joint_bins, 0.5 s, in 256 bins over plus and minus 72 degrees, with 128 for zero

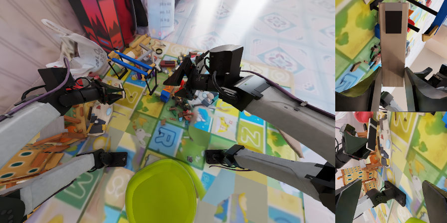R joints 31 79 61 -14 -23 61, 292 -26 231, 46 73 -50, -5 -54 -84, 87. L joints 10 74 45 -21 42 -62, 312 224 164, 58 -58 -57, 53 -27 81, 30. Camera 62 7 571, 34 -3 -94, -2 -100 2

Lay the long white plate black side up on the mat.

142 165 128 196 136 159 255 125 142 114 208 161 90 0
